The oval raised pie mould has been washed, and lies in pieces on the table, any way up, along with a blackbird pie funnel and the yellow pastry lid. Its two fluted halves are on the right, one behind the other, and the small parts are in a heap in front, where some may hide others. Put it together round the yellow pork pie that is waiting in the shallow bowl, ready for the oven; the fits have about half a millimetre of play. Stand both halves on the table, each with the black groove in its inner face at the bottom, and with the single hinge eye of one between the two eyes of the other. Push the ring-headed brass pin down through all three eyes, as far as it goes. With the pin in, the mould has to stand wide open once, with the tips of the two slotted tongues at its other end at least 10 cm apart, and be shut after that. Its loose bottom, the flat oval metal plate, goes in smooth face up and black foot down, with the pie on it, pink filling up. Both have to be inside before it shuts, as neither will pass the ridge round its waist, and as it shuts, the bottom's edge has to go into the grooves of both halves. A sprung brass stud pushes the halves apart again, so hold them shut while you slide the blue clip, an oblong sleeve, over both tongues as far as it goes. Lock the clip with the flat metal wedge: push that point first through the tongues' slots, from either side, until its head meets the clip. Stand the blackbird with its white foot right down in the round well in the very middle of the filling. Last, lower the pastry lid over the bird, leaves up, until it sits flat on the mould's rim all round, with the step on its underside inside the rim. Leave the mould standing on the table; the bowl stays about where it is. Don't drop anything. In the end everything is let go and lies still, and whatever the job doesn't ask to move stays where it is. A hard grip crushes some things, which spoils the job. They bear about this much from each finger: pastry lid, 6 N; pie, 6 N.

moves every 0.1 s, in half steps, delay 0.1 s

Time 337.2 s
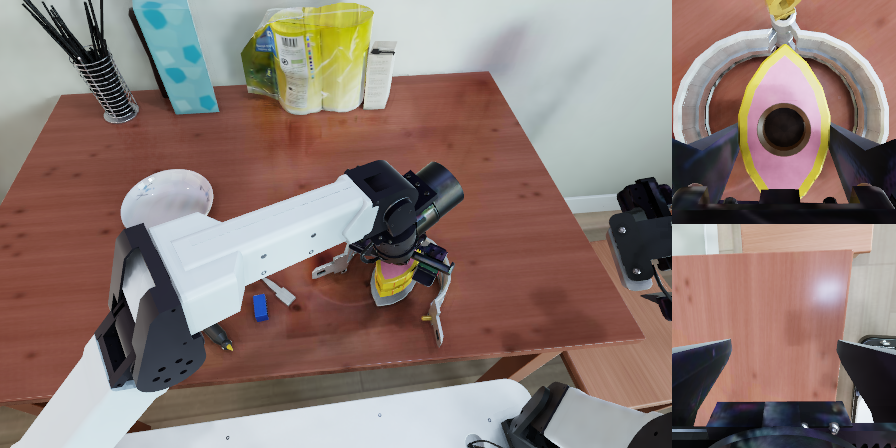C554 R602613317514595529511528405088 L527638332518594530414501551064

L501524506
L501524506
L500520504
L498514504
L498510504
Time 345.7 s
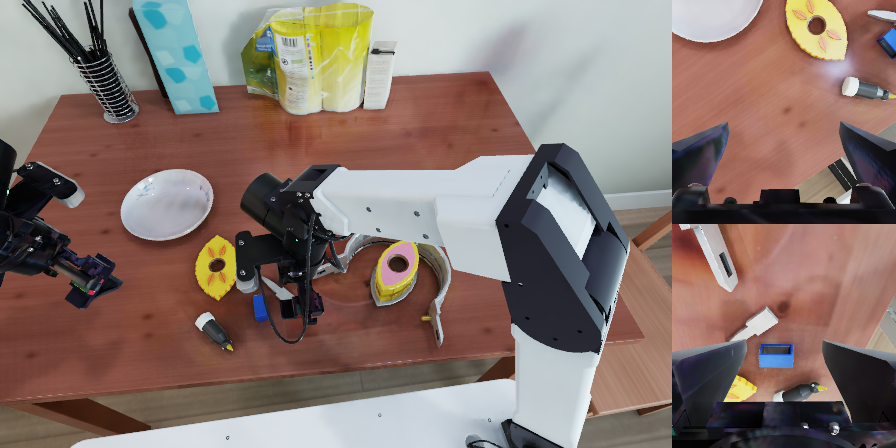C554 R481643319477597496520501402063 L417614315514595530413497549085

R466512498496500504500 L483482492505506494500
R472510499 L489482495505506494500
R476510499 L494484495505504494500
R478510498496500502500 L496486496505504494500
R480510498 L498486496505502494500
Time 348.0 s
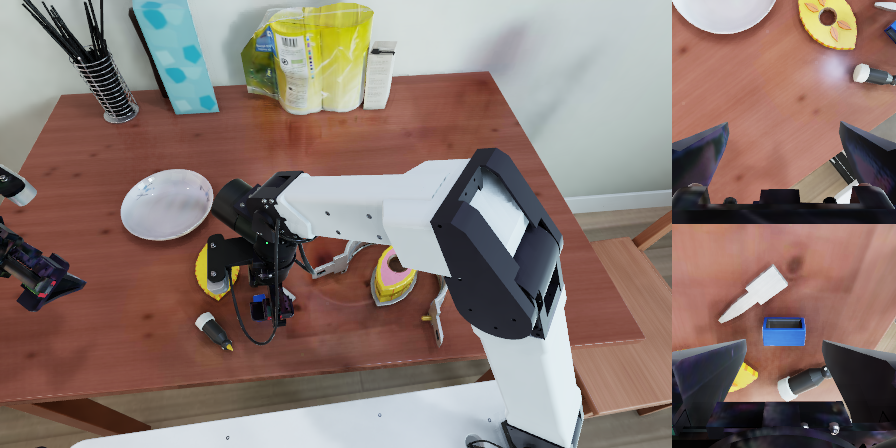C554 R471648320474596493522499402063 L410611314517594531414499551085

R494522497
R494518497
R496518498
R496516498
R498514498
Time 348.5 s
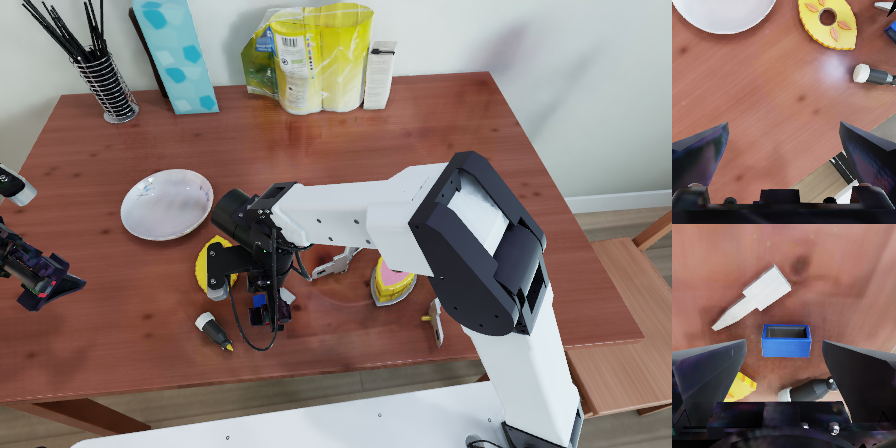C554 R469652320474596493522499403063 L410611314517594531414499551085

R498512496
R498514496
R498510498498500498460
R500506498498500498460
R500500498500500500460
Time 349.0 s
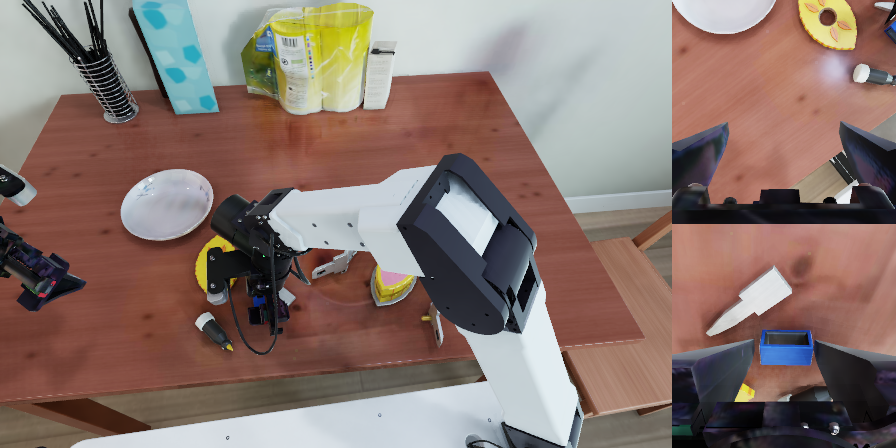C554 R469654319475596493523499403040 L410611314517594531414499551085

R502500498500500500461
R502500498500500500461
R502500498500500500461
hold
hold
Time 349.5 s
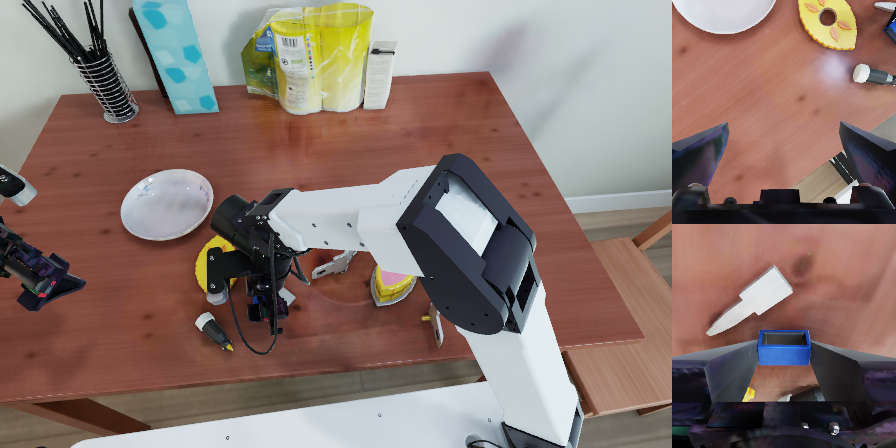C554 R469654319474596493523499403040 L410611314517594531414499551085

hold
hold
R502476498
R500454498
R503430506506500503490
R511424511511498507490
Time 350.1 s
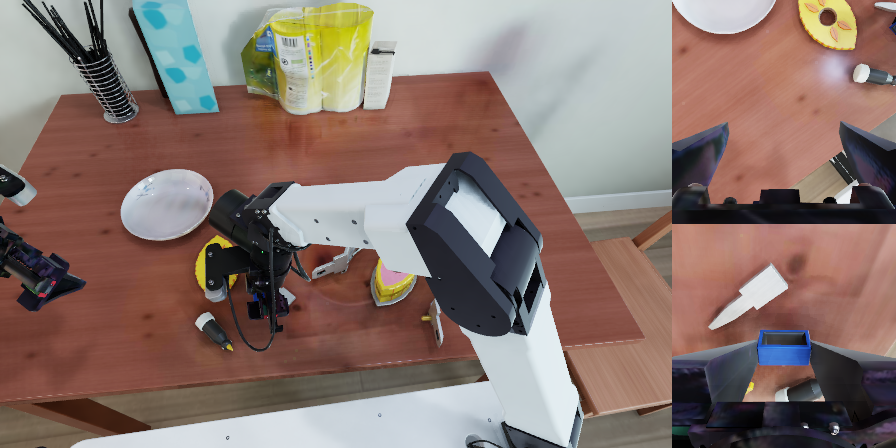C554 R469648319474596493523499403040 L410611314517594531414499551085

R528440523523494511490
R538458534533492514490
R534470540535492514490 L527502509503502492460
R524470539532494516490 L558502519506504483460
R520470536528494515490 L576504525507504477465
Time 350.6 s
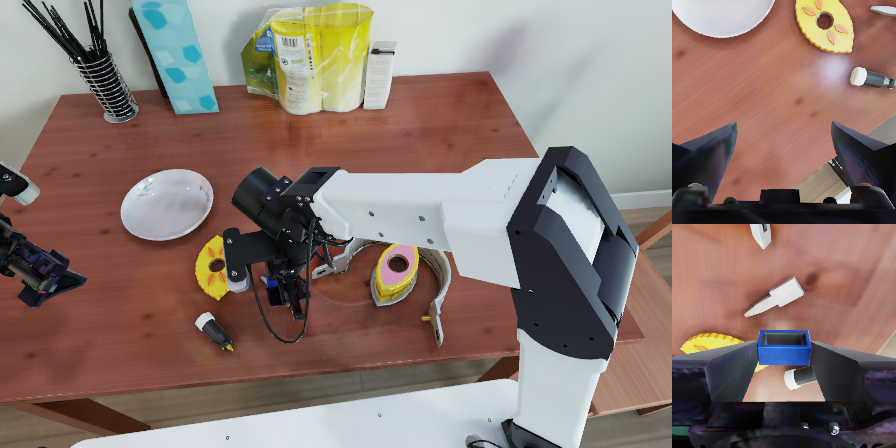C554 R477638323466593509527519406040 L415611315522592532415501553053

R511478527519496510490 L546502517504500484484
R511478525521496510490 L546502517506500485494
R517476526525494511490 L560504521506502481500
R522468533529494513490 L576504527507504475500
R511474527521498510490 L546500519506500485500
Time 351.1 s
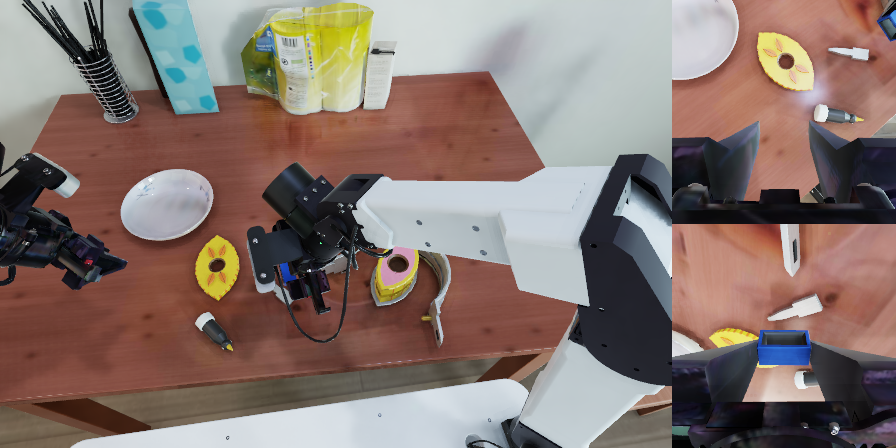C554 R483634328458588521530535411040 L430612319537586535418512556037

R511476525519498510490 L546502519506500485500
R517474528523496511490 L560504523506502481500
R524468533529494513490 L576502527507504475500
R511474527521496510490 L546502519504502484500
R511474525521496510490 L546502521506500485500
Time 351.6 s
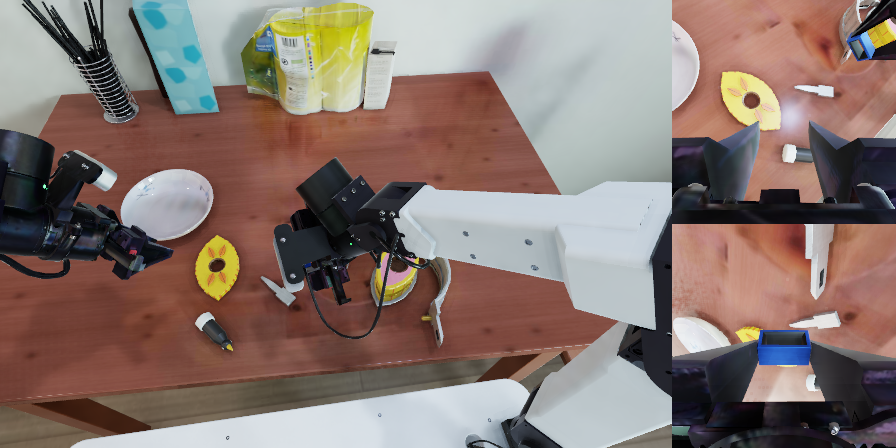C554 R488631332451582531530549418040 L443612323550578537422522559037

R517472526523496513490 L560504525506502481500
R523466529526494515490 L575502529509504477500
R509470523521496512490 L546500521506500485500
R508470521521494512490 L546500521506500485500
R515470524523494513490 L560502525506502481500
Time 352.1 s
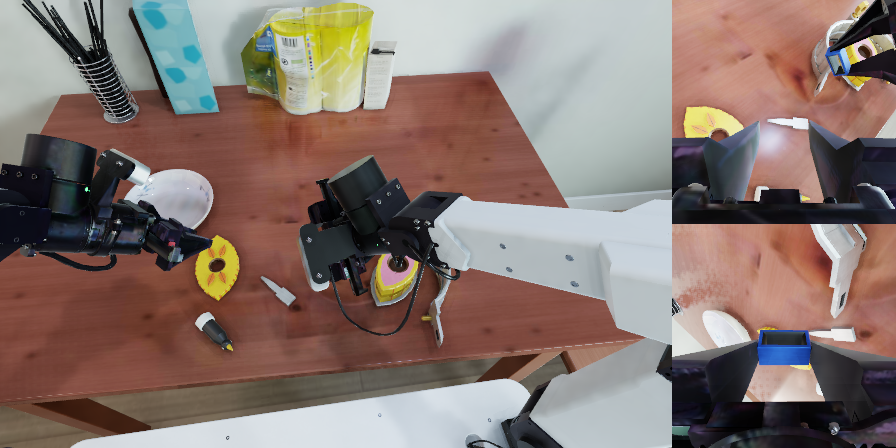C554 R492627335444573540529562427040 L455613328560569540426529561037

R523464529526494515490 L575502529509504477500
R511470523521496510490 L546498523508502485500
R510470521521494510490 L546498523508500485500
R517468524523494513490 L560502525508502481500
R523462527526494515490 L575502529509504477500
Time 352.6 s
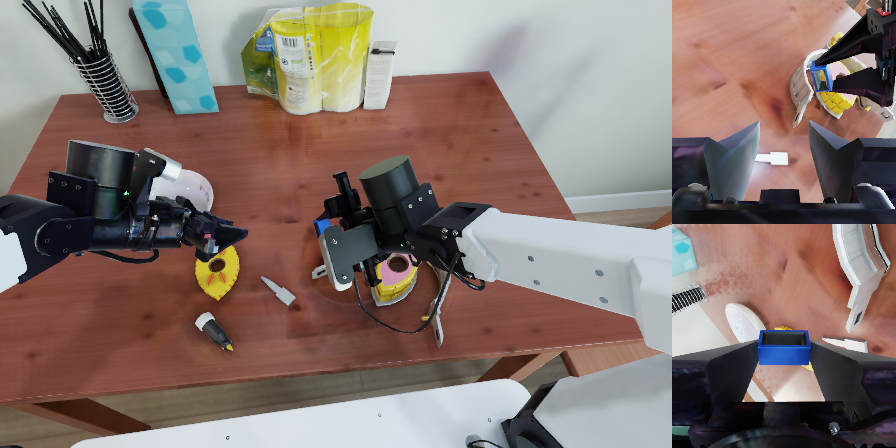C554 R498624340438563547527573438040 L470614332571558540434537565037

R512468521521496512490 L546498523506502483500
R512470519521494510490 L546496523508500483500
R520468522525494513490 L560500525508502481500
R521464525527494513490 L569502528508502479500
R514468520521496510490 L546498521506500485500
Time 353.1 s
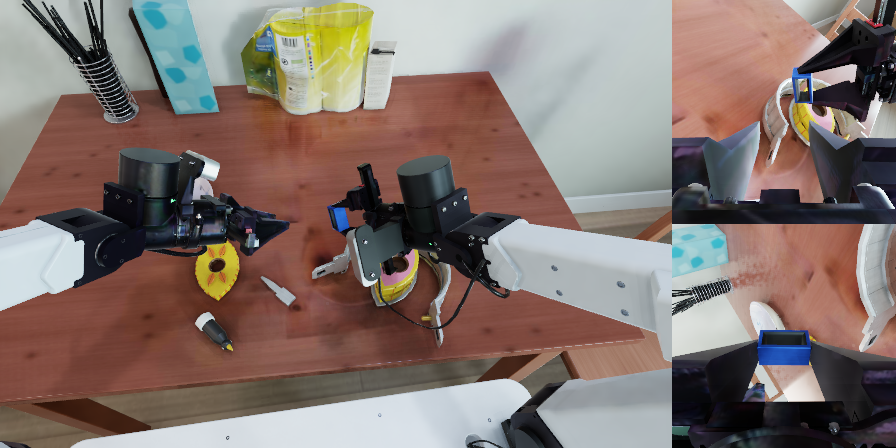C554 R503619344432550553523584450040 L484614336581544539442544569037

R503474510513498508490 L536498520506500487500
R499482508508500505490 L534500518505500489500
R497486506 L536500516505500489500
R499488506 L528496515507500491500
R499488506 L523498515507498493500
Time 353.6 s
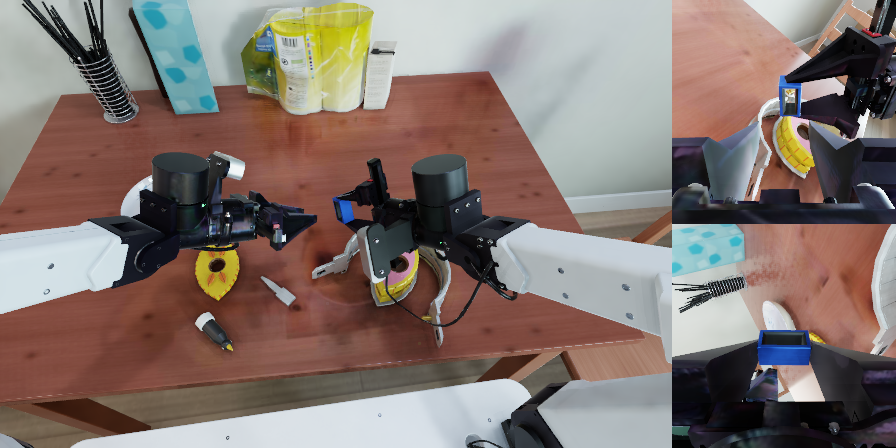C554 R504618345430547554522586454040 L492614339585536539448547571037

R499488506 L519500514505498494500
R500490504 L517500514503498494500
R500492504 L513502513503498494500
R500494502 L513502511505498494500
L515502510504498496500
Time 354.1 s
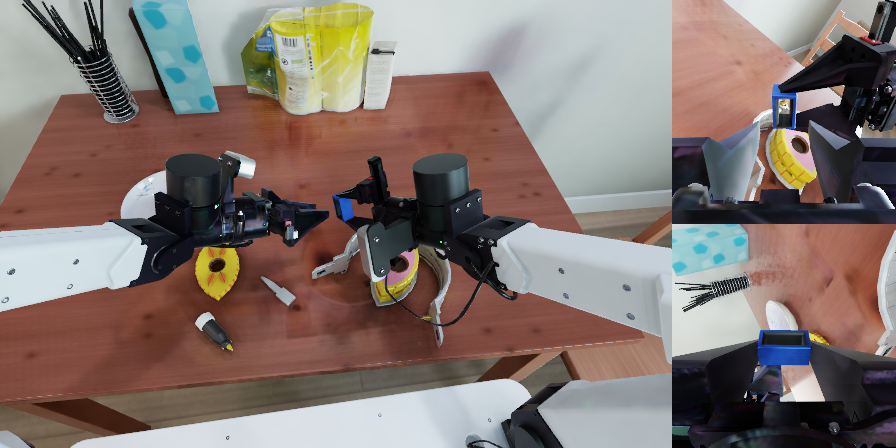C554 R504617345430545555521587455040 L496614340587531539450549572037

L509502507
L503502508
L499504508
L499504508
L497506508
L497506508
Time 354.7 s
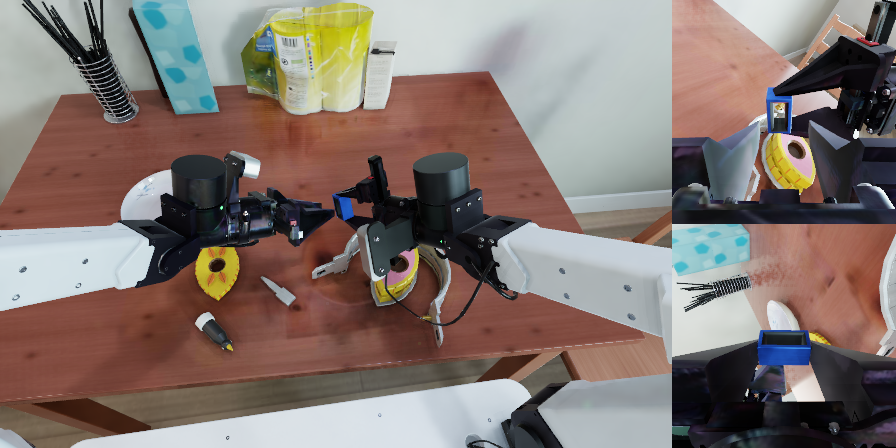C554 R504616345429545555521587455040 L498614341587529539451549572037

L499504506
hold
hold
hold
hold
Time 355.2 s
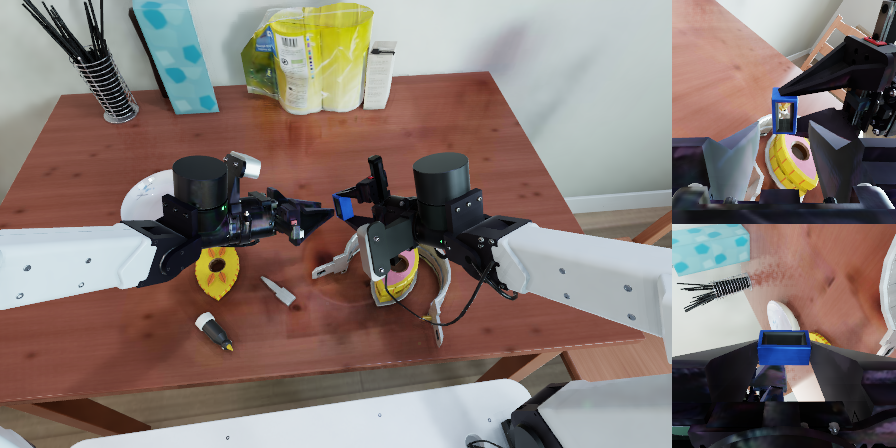C554 R504616345430545555521587455040 L498614341587530540450548572037

L511502505
L521504510
L523504511
L519504510
L517504508498502500500
L515504508
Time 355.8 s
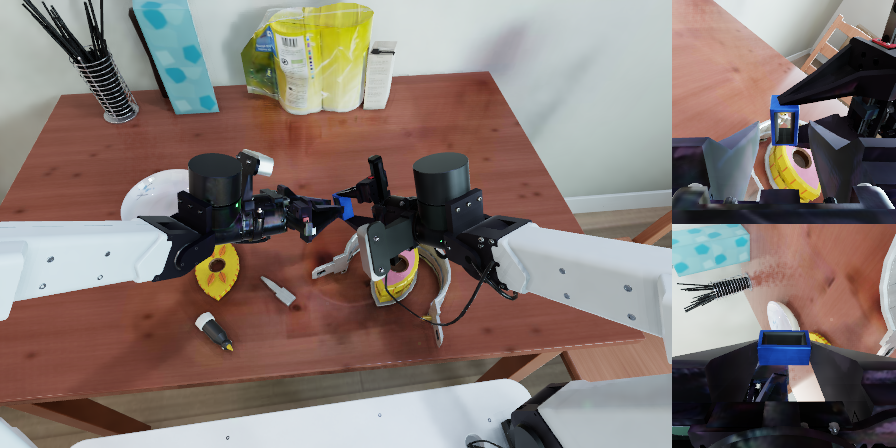C554 R504616345430545555521587455040 L502615344587530540450547573037

L513506506
L512506501
L510506501
L512504503
L508504503500500500463
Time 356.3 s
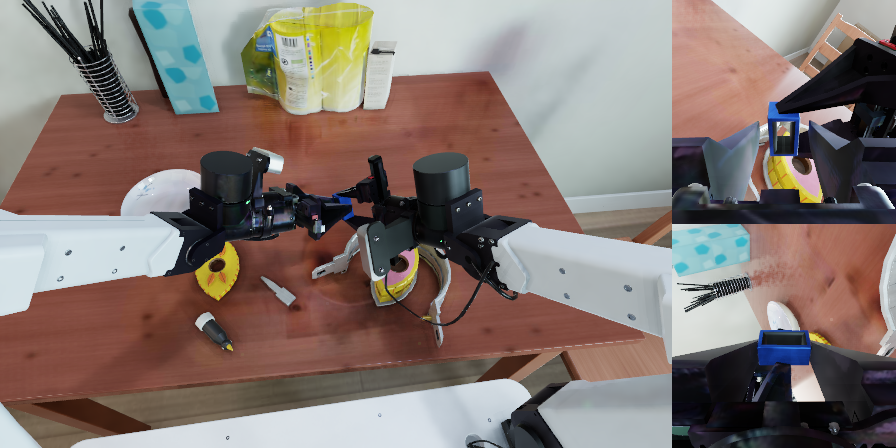C554 R504616345430545555521587455040 L505616345587530539451548573037

L504502500500500500463
L500500500500500500478
L500500500500500500480
L500500500500500500480
L500500500500500500480
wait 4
R500502500500500500514
R500500500500500500513
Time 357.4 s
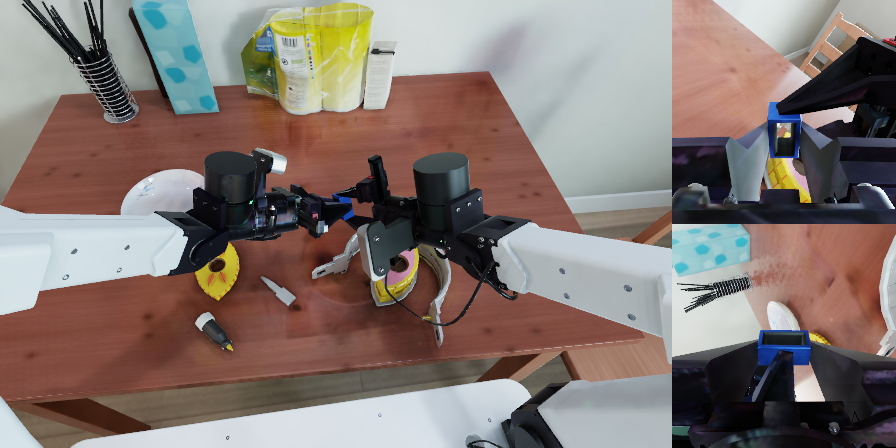C554 R504616345430545555521587455040 L505616345587530539451548573022

R500500500500500500512
hold
hold
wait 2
R522488484
R542476466498500500500
